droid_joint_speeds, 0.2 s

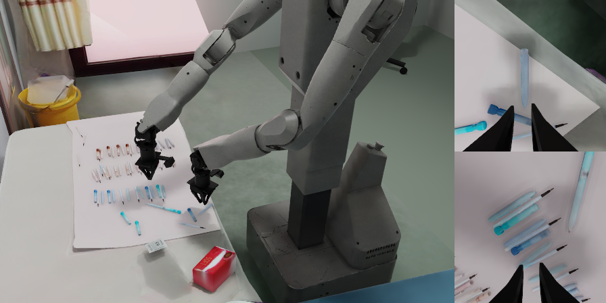R joints -39 -24 68 40 55 28 48, 596 -247 100, 0 -1 -100, 59 81 -1, 16. L joints 32 6 -82 -49 -52 -2 55, 427 -77 56, 0 -1 -100, -53 85 -1, 18. Torso joints -275. Base. Camera 834 1340 1298, -28 -78 -56, -94 34 0

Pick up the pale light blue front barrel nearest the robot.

[0.00, 0.00, 0.00, 0.00, 0.00, 0.00, 0.00, 0.81, 0.00, -0.11, -0.03, 0.25, -0.02, -0.08, -0.07, 0.79, 0.000, 0.000, 0.000, 0.00]
